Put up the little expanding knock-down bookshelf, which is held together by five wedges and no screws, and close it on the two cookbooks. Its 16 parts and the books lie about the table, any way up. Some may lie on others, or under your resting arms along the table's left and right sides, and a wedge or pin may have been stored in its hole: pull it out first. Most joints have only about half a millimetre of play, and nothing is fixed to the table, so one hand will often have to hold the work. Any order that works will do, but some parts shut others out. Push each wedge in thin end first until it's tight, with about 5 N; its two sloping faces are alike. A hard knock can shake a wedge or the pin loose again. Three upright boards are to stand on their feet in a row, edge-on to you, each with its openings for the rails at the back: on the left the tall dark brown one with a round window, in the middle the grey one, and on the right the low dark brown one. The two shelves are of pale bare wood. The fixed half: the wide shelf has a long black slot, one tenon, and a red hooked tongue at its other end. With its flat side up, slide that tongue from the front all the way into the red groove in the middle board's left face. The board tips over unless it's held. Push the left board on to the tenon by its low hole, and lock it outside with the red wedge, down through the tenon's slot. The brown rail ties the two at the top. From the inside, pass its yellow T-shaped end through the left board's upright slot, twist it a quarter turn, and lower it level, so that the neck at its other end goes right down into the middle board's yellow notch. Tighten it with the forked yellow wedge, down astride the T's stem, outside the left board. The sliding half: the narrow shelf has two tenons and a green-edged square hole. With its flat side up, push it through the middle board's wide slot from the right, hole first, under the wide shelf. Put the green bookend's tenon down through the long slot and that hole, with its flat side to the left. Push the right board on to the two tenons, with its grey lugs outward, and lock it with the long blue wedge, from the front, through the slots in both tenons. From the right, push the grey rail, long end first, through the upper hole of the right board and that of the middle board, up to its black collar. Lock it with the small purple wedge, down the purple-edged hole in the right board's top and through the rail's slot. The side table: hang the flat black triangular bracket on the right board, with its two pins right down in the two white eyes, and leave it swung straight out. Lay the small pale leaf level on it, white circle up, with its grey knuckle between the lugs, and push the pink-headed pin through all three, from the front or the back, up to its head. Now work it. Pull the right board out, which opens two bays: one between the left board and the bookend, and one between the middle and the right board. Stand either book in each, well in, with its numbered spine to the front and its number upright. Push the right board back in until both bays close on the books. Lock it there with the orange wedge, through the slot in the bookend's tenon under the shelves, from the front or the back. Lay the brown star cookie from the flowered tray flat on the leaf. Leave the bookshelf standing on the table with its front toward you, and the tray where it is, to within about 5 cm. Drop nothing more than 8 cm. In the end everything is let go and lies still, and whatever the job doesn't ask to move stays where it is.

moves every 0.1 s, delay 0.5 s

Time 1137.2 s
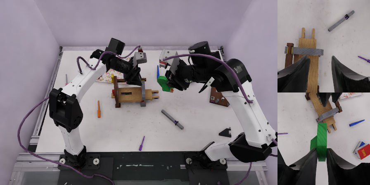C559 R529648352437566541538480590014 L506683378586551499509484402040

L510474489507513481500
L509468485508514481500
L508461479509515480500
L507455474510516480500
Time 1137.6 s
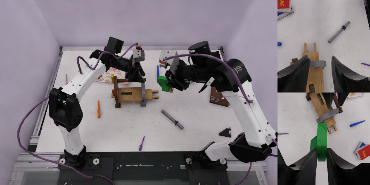C559 R529648352436565540537481591014 L509677378593537493496491400040

L505458469509516482500
L504463468507515485500
L503471472505513489500
L504478474503511492500
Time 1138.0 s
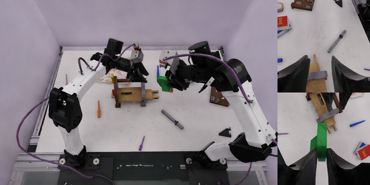C559 R529648352436565540537481591014 L512673376596524485485498401040

L503484478502509494500
L502489481500508496500
L501490484500507497500
L501491486500506497500
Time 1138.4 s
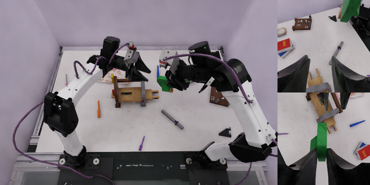C559 R529648352436565540537481591014 L513663370596511476475512404040

L501492486500506498500
L501491485500506498500
L501491486500505498500
L501493489499504499500
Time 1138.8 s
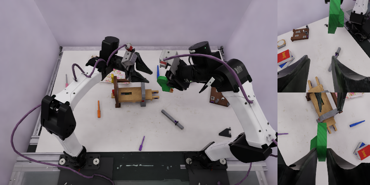C559 R529647352436565540537480591014 L514658365595506469468518407040

L500495491499503499500
L500498493498503500500
L501500495497502500500
L501501495497502501500
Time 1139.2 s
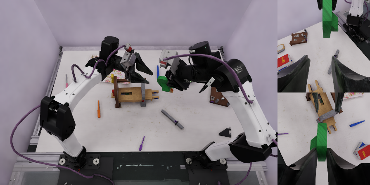C559 R529647352436565540537480591014 L514656362594504465465520408040

L501501496497502501500
L501500496
L501499497
L501498499
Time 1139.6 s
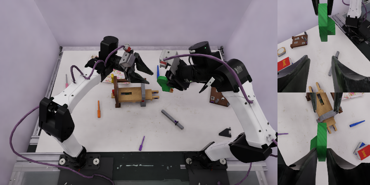C559 R529647352436565540537480591014 L514654361593503464464523410040

L501498500
L500498501
L500498502
L501498502
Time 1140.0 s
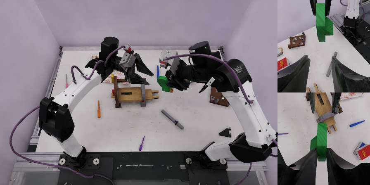C559 R529647352436565540537480591014 L514655360593503463463521410040

L501499502
L501501502
L500503502
L500503502
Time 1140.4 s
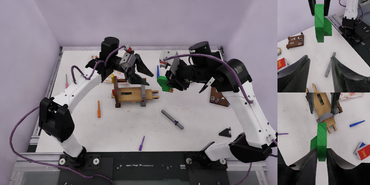C559 R529647352436565540537480591014 L514655359592503462462520410040

L500503502
L510502499500498500490
L518501497500497501490
L522502497500496501493
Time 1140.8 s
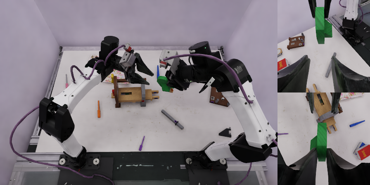C559 R529647352436565540537480591014 L514654359592503462462520410040

L520505497498496502500
L516507499498495502500
L513509500497495502500
L511510501497496503500
L511510500497496502500
L510509501497496502500
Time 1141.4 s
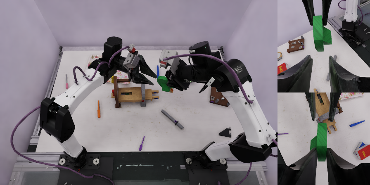C559 R529647352436565540537480591014 L519652356592503460460523411031

L510508501497496502500
L510509501497496502500
L507510503497496502500
L505510505497496502500
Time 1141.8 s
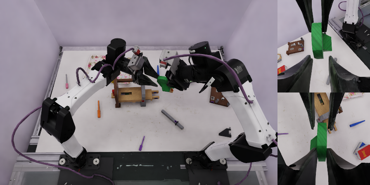C559 R529647352436565540537480591014 L522653355592503460461522411031

L503510506497496502500
L503511506497496502500
L503510506497496502500
L503510506497496502500
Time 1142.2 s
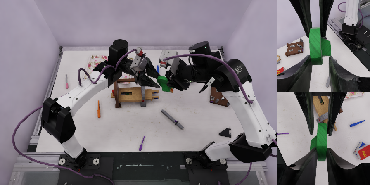C559 R529647352436565540537481591014 L524652353592503460460522411031

L502509505498497502500
L502505504499498501500
L501502502
hold
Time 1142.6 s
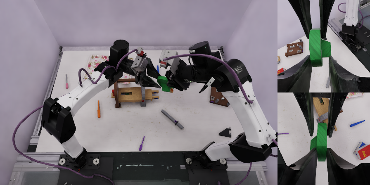C559 R529647352436565540537481591014 L525653353592503460460522411031

hold
hold
hold
L500499499500500500470
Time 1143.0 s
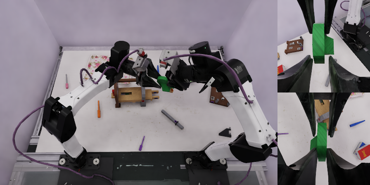C559 R529647352436565540537481591014 L526655355593504463463520409031

L500499499500500500470
L500499499500500500481
L500499499500500500488
L500499499500500500488
L500499500500500500488
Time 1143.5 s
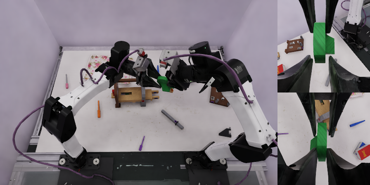C559 R529647352436565540537481591014 L526655355593504463463520409025

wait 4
R500501499500500500517
R500501498499500499517
R504499494499499499515
R508497491498499499500
R512491489
R515485488
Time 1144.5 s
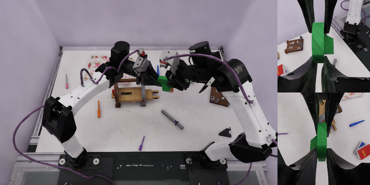C559 R530647352436565541538480591014 L526655355593504463463520409014

R518479487501499501500
R519476485
R516471495504499503500 L501494509497494503490
R511468506506499504500 L502489518494487505490
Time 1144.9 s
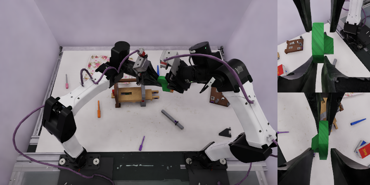C559 R531647351437567540538481591029 L526655355593504463463520409014

R505480508504498503500 L503487519494487505490
R506487512503501503500 L503488517496488504490
R509494512501505503500 L503494514496490504490
R514491515502508504500 L503497514496490504490
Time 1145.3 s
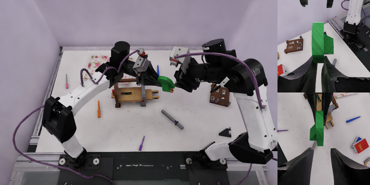C559 R537639348436563544541478589029 L526655355593504463463519409014

R515487517503510505500 L503497514497490503490
R515488516503511505500 L503496513497490502490
R514492515501512505500 L503495513498491502490
R514498515500513505500 L502494512498491502490
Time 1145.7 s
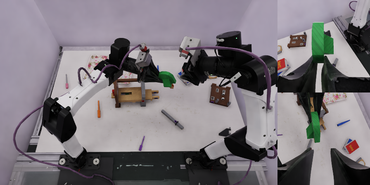C559 R541631352436557551545474586029 L526652358596507472472513405014

R516499515500514505500 L502493512498491502490
R522504515499518505500 L503494513497489503490
R527506515498521506500 L503496515496486503490
R529510515497522506500 L503497516495484504490
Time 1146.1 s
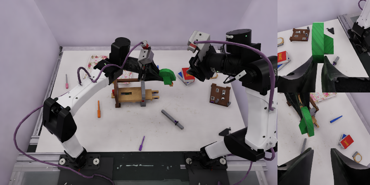C559 R547628355440555559554473580029 L527653362598510481480507402014

R530511515497523506500 L502499516495483504490
R528513514498522506500 L500499516495482504490
R528514513498522506500 L499497516495482504490
R528516512498523507500 L497496515495482504490
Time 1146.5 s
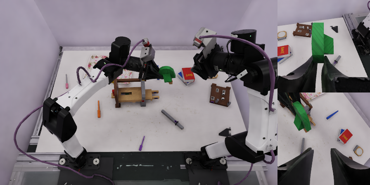C559 R552630358447555565565477573029 L527654365599513489489503401014

R528515512499523507500 L496494514496482503490
R528517511499523507500 L495492513496482502490
R528518510500522506500 L494490513497481502490
R527519510500521506500 L493489511498482501490
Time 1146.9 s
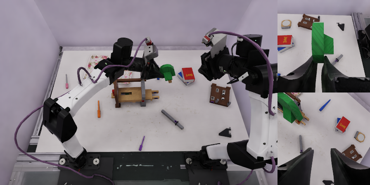C559 R561635360459556572579483558029 L528657369598519503504494400014

R524517509501519505500 L492487509499483501490
R521514509501517505500 L492484507501486500490
R517511509502514504500 L493482505502488499490
R514510509502512503500 L494481504503490498490
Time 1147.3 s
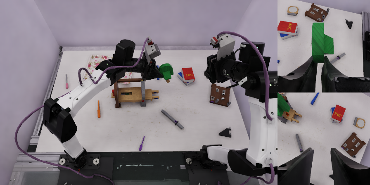C559 R571642360474558577592490539029 L527662373594528518523486404014

R512509509502510503500 L495481502503492497490
R510507508502509502500 L495480502504494497490
R510506508502508502500 L495480501504494497490
R509507508502507502500 L496481501504495497490
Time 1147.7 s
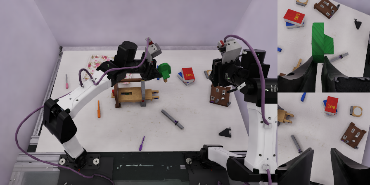C559 R576647360483559579596494526029 L526664375590534528536482408014

R510508507502507502500 L496481500504495497490
R509506507502507501500 L497480500504496496490
R506503507502505501500 L497480499505497496490
R504501508502504501500 L498479499505498495490
